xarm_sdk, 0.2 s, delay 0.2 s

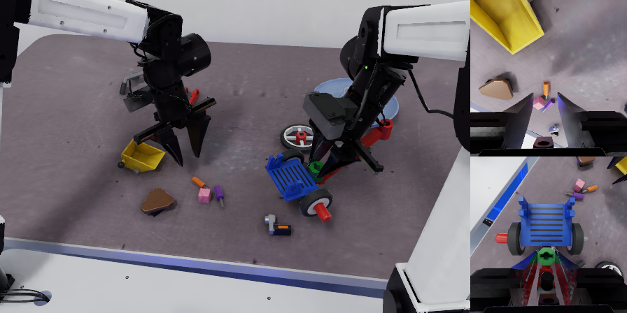R 245 -171 101, -13 38 -92, 84 53 10, 24. L 287 62 57, -16 -22 -96, 80 -60 1, 35. Camera -250 -122 550, 74 13 -66, 17 -99 -1
right.set_servo_cartesian([244.9, -171.5, 100.8, 173.7, -23.0, 124.4])
right.set_gripper_position(231)
left.set_servo_cartesian([287.0, 62.0, 57.1, 179.7, 15.5, 52.8])
left.set_gripper_position(343)

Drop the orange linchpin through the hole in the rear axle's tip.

right.set_servo_cartesian([245.0, -171.5, 100.7, 173.7, -23.0, 124.4])
right.set_gripper_position(100)
left.set_servo_cartesian([283.2, 55.5, 32.0, 180.2, 15.1, 53.5])
left.set_gripper_position(333)
